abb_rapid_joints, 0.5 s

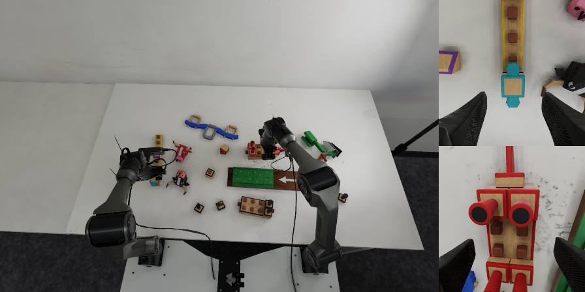R joints 22 122 -97 -3 62 108, 425 -137 66, 14 1 -99, -99 -9 -14, 87. L joints 9 84 -48 -3 51 5, 266 333 84, 13 1 -99, 9 -100 0, 60. Camera -81 34 996, 48 3 -88, 4 -100 -1
T_ROB_R: MoveAbsJ [21.8,121.7,-97.0,-2.7,62.5,108.0], vmax, fine, tool0;
T_ROB_R: g_MoveTo 87.3;
T_ROB_L: MoveAbsJ [8.9,84.2,-48.4,-3.3,51.2,5.3], vmax, fine, tool0;
T_ROB_L: g_MoveTo 59.9;

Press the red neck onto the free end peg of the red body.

T_ROB_R: MoveAbsJ [22.0,121.7,-97.0,-2.5,61.6,108.1], vmax, fine, tool0;
T_ROB_R: g_MoveTo 88.0;
T_ROB_L: g_MoveTo 59.4;
